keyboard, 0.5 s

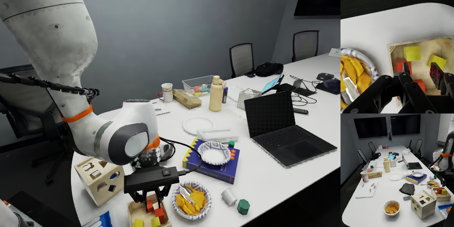R -81 522 304, 4 97 -25, -98 -1 -19, 37. Camera 649, -3 52 86, 100 5 0

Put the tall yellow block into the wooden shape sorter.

> a2 f21 s8 q2
